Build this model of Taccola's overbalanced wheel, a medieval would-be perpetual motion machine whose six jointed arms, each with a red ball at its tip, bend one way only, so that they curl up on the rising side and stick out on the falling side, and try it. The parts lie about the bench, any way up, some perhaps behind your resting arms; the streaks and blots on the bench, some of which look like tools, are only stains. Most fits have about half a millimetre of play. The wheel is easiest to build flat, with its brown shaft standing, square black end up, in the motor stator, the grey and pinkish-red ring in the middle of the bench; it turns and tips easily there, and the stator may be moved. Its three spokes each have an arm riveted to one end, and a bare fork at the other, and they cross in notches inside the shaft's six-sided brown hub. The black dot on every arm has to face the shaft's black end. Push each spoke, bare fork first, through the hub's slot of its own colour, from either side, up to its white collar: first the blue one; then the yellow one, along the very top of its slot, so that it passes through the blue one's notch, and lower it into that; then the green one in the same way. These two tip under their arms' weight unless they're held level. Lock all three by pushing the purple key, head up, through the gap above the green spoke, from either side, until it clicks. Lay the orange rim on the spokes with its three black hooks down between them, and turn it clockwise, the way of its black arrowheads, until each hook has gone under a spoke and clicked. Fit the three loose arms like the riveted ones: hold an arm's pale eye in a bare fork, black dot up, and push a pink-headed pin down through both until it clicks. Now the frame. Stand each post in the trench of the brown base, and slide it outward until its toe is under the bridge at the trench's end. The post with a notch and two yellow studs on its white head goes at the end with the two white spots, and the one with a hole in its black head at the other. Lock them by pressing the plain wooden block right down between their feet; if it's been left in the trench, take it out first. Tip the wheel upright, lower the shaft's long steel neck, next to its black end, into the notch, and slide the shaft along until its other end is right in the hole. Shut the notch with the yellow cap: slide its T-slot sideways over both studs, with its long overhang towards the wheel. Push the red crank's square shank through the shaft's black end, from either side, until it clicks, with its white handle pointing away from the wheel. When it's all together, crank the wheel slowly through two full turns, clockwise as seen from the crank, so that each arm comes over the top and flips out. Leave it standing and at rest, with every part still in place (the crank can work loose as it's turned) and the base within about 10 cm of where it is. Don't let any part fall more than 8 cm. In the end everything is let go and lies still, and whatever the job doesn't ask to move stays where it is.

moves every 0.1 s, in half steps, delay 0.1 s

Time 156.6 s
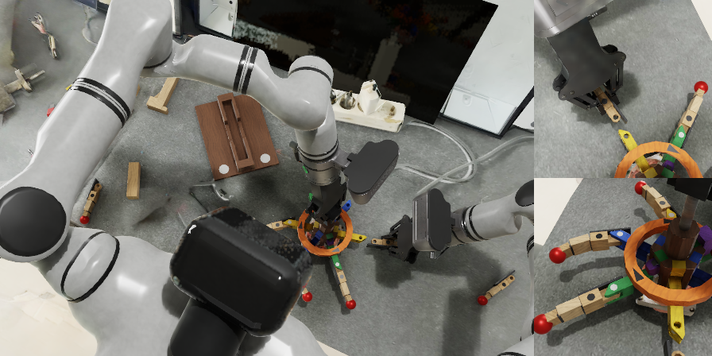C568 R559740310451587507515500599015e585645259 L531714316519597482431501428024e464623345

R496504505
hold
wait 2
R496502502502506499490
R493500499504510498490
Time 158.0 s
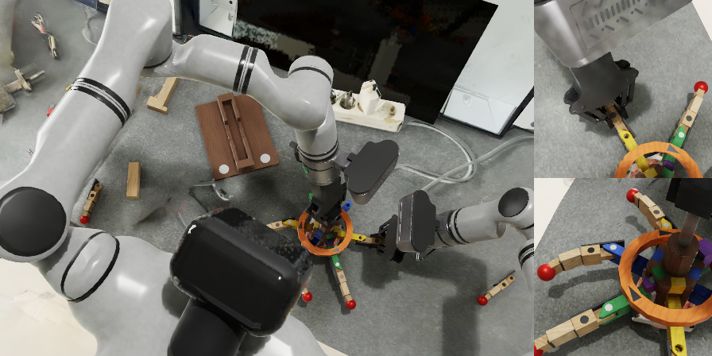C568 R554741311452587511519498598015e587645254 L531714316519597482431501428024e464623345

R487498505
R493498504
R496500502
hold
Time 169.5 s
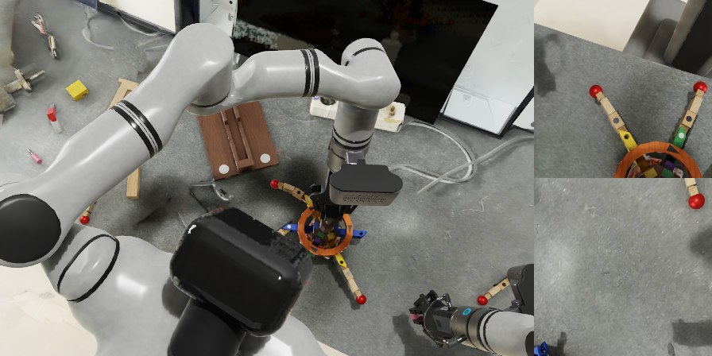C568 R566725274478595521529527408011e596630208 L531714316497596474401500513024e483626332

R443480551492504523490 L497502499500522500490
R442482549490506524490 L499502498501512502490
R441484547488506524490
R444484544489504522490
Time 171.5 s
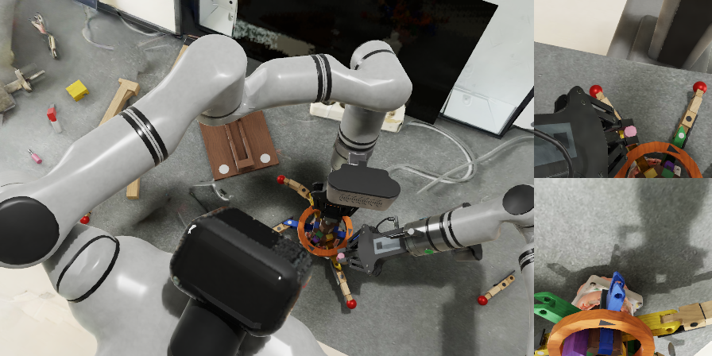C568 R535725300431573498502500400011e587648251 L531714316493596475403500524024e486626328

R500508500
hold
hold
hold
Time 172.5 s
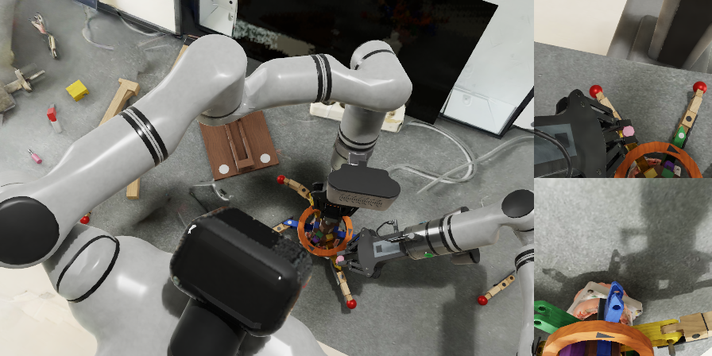C568 R535728300430571498503500400011e585650252 L531714316493596475403500524024e486626328

R500514500501502502500
R502516499
R502512499
R502512499502500499500
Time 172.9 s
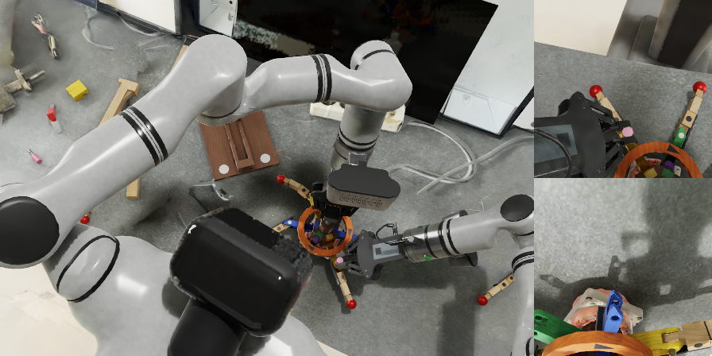C568 R535730299429570499502501400011e584652252 L531714316493596475403500524024e486626328

R502514499504500498500
R502512499
R502514499502500499500
R504516498
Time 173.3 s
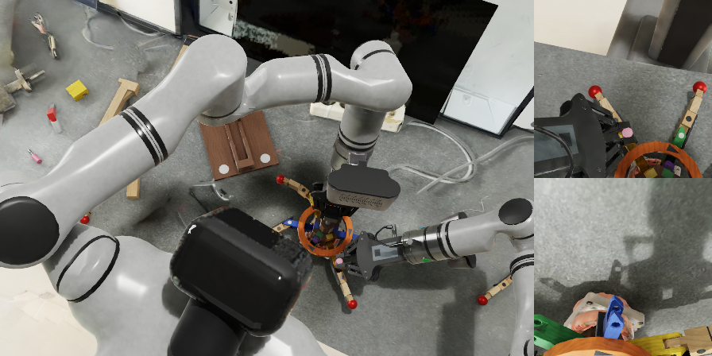C568 R535732299429571500502503400011e584653252 L531714316493596475403500524024e486626328

R504514500502500499500
R503508501
R503506501
R503504501
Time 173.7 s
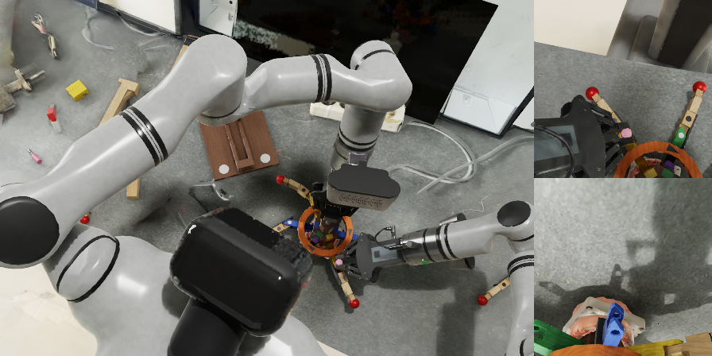C568 R535734299429570501503504400011e583653252 L531714316493596475403500524024e486626328

R503504501
R504504500
R504504500
R503502501
R502502499
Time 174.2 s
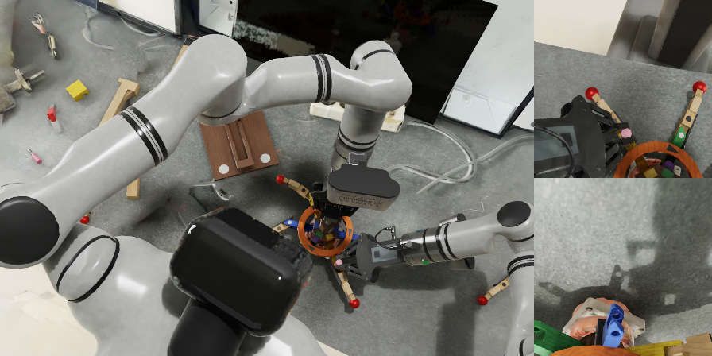C568 R535734299429570501503504400011e583654252 L531714316493596475403500524024e486626328

R500502500
R500500500
R501500502500500500514
R503500501500500500508
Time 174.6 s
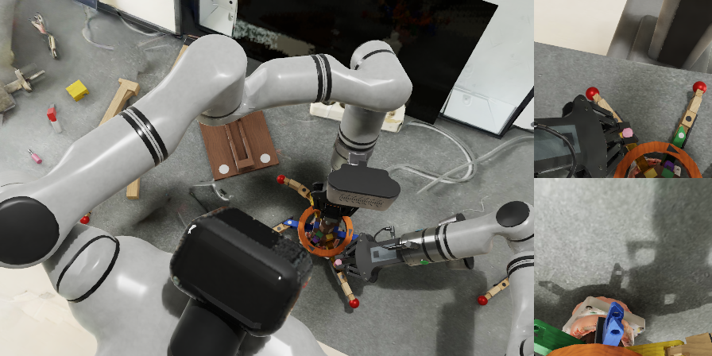C568 R535734299429571501503504400013e583654252 L531714316493596475403500524024e486626328

hold
hold
hold
hold
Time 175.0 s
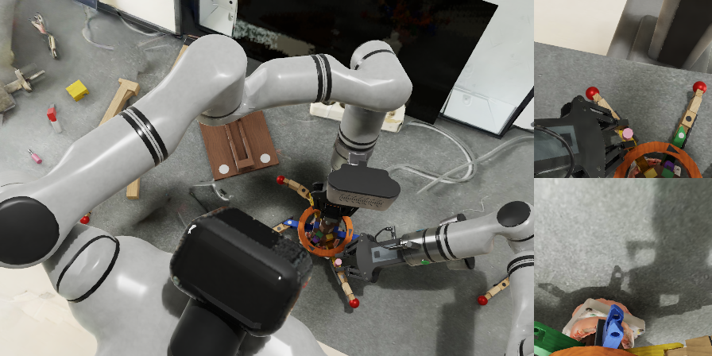C568 R535734299429571501503504400019e583653252 L531714316493596475403500524024e486626328

R491480500499498503500
R483460498
R489472501499498503494
R503494501500500500494
R503502501499500498491
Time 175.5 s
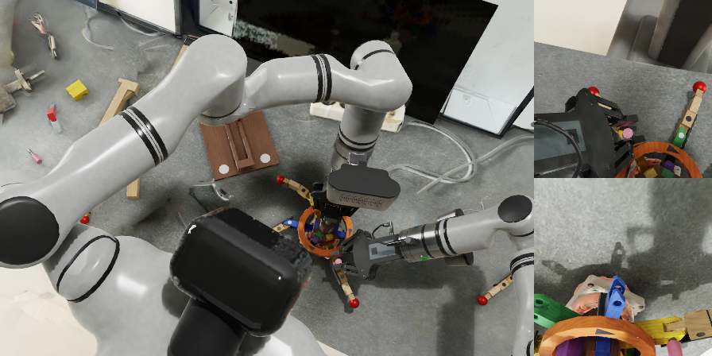C568 R533729299428569499504503400016e585652251 L531714316493596475403500524024e486626328

R500502500500500500492
R502502499500500500494
R502502499500500500495
hold
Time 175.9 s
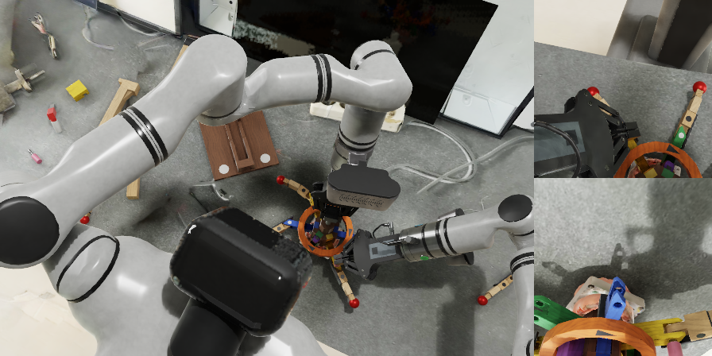C568 R533729299428569499504503400002e584652252 L531714316493596475403500524024e486626328

hold
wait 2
R500502500500500500504
hold
hold
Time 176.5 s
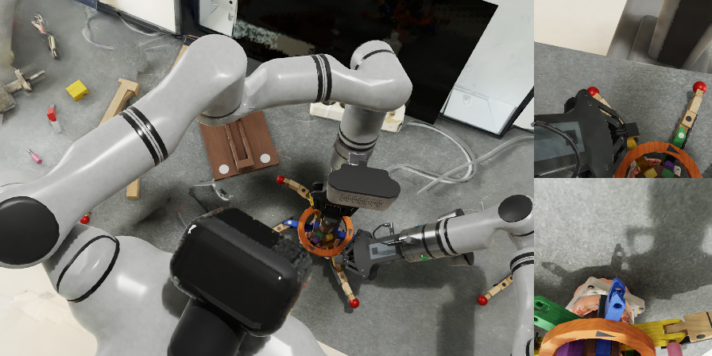C568 R533729299428569499504503400000e584652252 L531714316493596475403500524024e486626328

hold
R502506499499500498490
R502512499
R503514501
R503514501
R503514501
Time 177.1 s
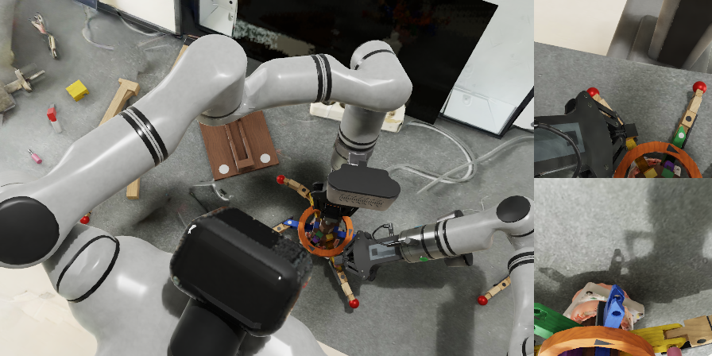C568 R533731299428569499504503400000e584653252 L531714316493596475403500524024e486626328

R504514498
R504516500500500496500
R500500500500500500500
hold
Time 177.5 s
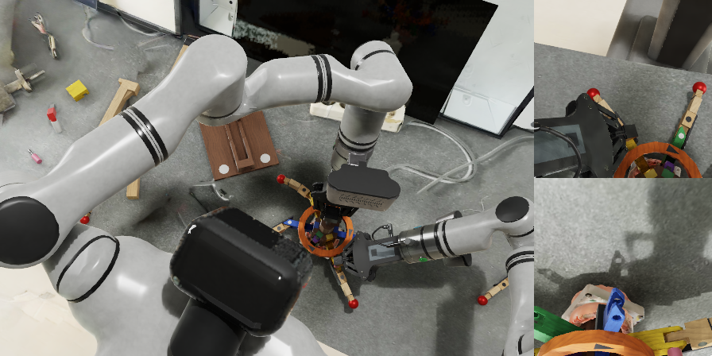C568 R533731299428569499504503400000e583653253 L531714316493596474403500524024e486626328

hold
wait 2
R500490500
R500478500501502497500
R503484501
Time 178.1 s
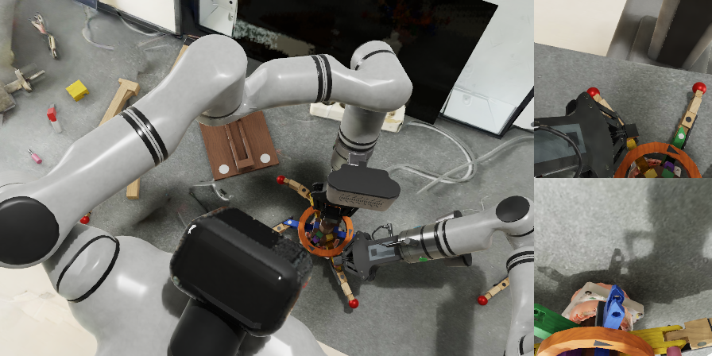C568 R533731299428569499504503400000e583653253 L531714316493596474403500524024e486626328

R504496500
hold
hold
hold
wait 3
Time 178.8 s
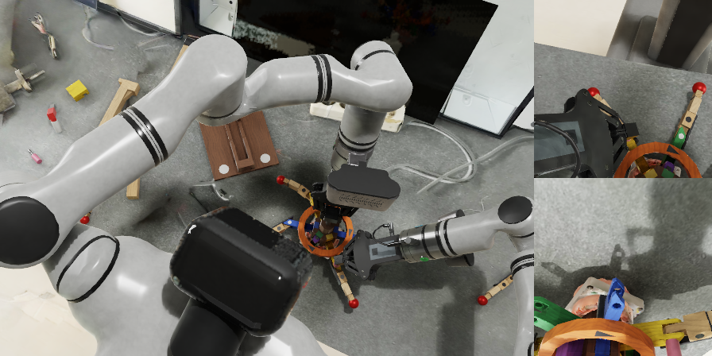C568 R533729299428570500504503400000e585652251 L531714316493596474403500524024e486626328

R521482500502498495533 L499500503500500500514
R541466501504496491533 L499500503500500500512
R562474496512492480525 L499502503500500500510
R570490490516490471507 L500502504
R574506485515490469500 L503476510
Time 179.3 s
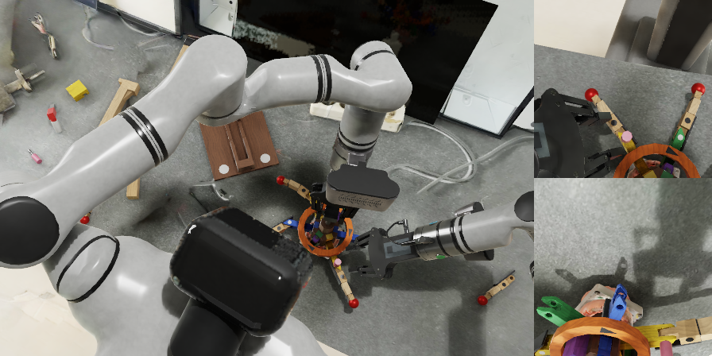C568 R541724299436577501508508401032e589647248 L530714316493596474403499525035e486625328

R576514482512490471500 L505452518
R562512485508492477500 L509450520
R560514486508494480500 L505472513504488498513
R566518483508492477500 L504488507505476497513
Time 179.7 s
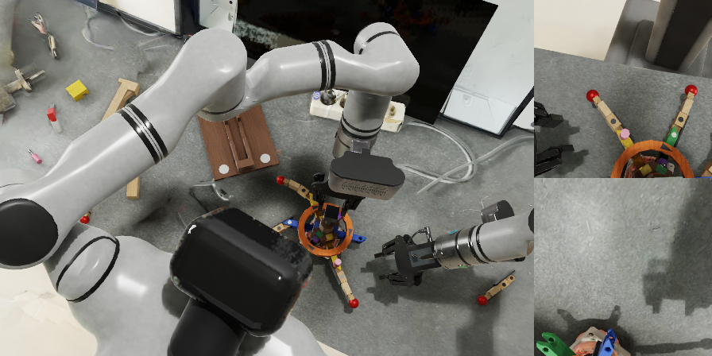C568 R555727296451587504517514402033e594642241 L531707317493596474403499523037e486622329

R571522480507492476500 L503496510504474495508
R569522481507492476500 L502496512504474495500
R568524479506492477500 L501496511504474495500
R568524479507492478500 L501496511503476494500
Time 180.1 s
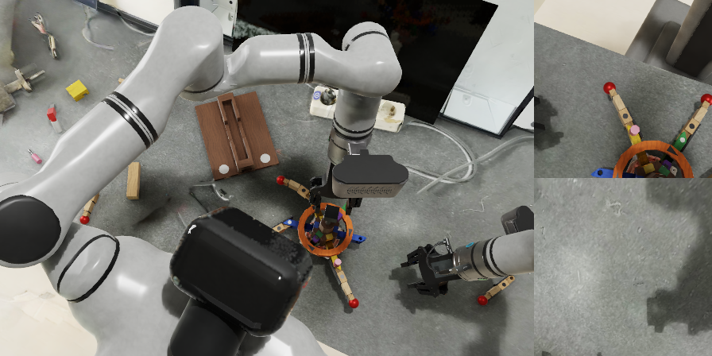C568 R569731292466594507525516405033e596639236 L531706317499597475400500505047e480621335

R544514488504496486500 L502498512503486496500
R543516486503494485500 L500498513503484496500
R554522487505490479500 L502498508503476496500
R568526479506492477500 L500498509502474495500
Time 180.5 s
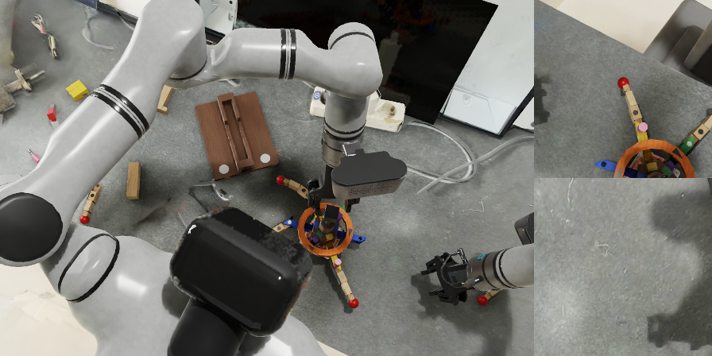C568 R580735289478597509532516407033e596638232 L530705317504597476400502491047e475620339

R567526480505490475500 L498498510502472495500
R566526478503490476500 L498498510502472495500
R555522484504492478500 L499496512502476495500
R531512490502496487500 L501496511502486495500
